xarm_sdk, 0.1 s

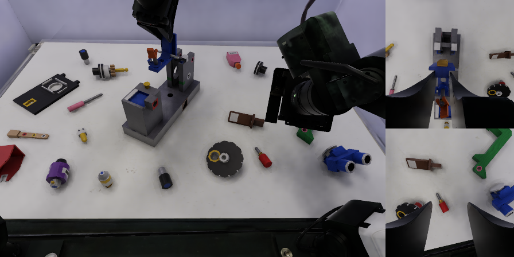R 236 -249 137, 68 -19 -71, -24 -97 2, 62. L 427 17 226, 60 -32 -73, -45 -89 1, 22. Camera -85 -25 483, 64 -4 -76, -3 -100 3
right.set_servo_cartesian([235.5, -248.7, 137.4, 178.1, -45.0, -12.7])
right.set_gripper_position(576)
left.set_servo_cartesian([426.5, 16.8, 226.2, 179.0, -43.1, -26.3])
left.set_gripper_position(207)

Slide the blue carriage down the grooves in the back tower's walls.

right.set_servo_cartesian([235.5, -248.7, 137.3, 178.0, -44.9, -12.6])
right.set_gripper_position(581)
left.set_servo_cartesian([437.0, 8.8, 220.5, 178.4, -44.5, -26.4])
left.set_gripper_position(0)
